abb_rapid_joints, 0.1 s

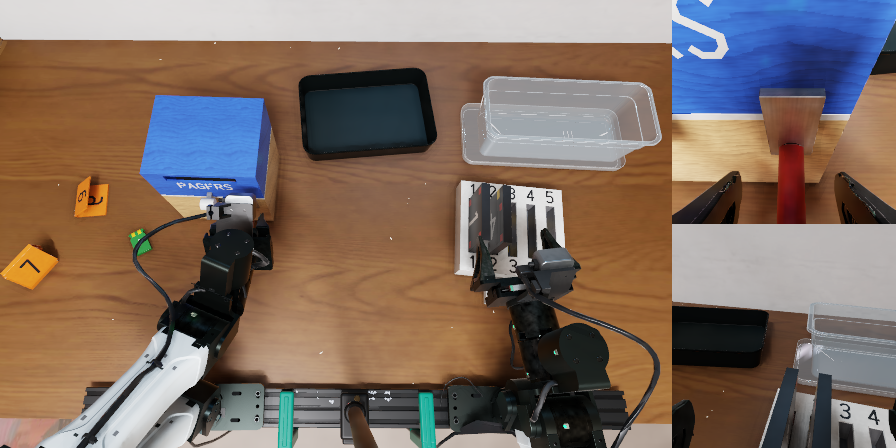R joints 6 1 1 -5 -1 -3, 243 -227 180, 99 10 -9, 10 -99 6, 91. L joints -23 63 15 13 -17 -12, 301 185 101, 85 -2 -53, -2 -100 0, 45. Camera 62 33 786, 32 0 -95, 1 -100 0
T_ROB_R: MoveAbsJ [6.0,1.4,1.0,-4.7,-0.9,-3.1], vmax, fine, tool0;
T_ROB_R: g_MoveTo 91.0;
T_ROB_L: MoveAbsJ [-23.2,62.8,15.3,12.6,-16.9,-12.0], vmax, fine, tool0;
T_ROB_L: g_MoveTo 44.9;

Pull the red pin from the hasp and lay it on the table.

T_ROB_L: MoveAbsJ [-22.5,66.2,15.0,15.5,-15.4,-11.5], vmax, fine, tool0;
T_ROB_L: g_MoveTo 44.7;
